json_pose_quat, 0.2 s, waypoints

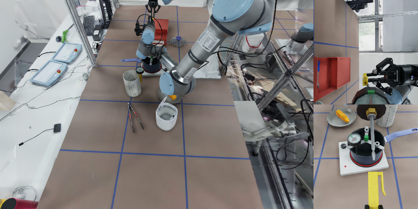R 460 -285 316, 2 54 -84, 100 -1 1, 15. L 462 -90 359, 0 -97 -24, -2 -24 97, 56. Camera 369 1119 1017, 3 -57 -82, -100 -4 0
{"right": {"position": [0.460, -0.285, 0.316], "rotation": [0.191, -0.682, -0.676, -0.203], "gripper": 0.015}, "left": {"position": [0.462, -0.090, 0.359], "rotation": [0.616, 0.788, -0.005, 0.006], "gripper": 0.056}}

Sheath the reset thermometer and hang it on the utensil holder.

{"right": {"position": [0.460, -0.283, 0.318], "rotation": [0.191, -0.683, -0.675, -0.205], "gripper": 0.000}, "left": {"position": [0.461, -0.090, 0.359], "gripper": 0.017}}
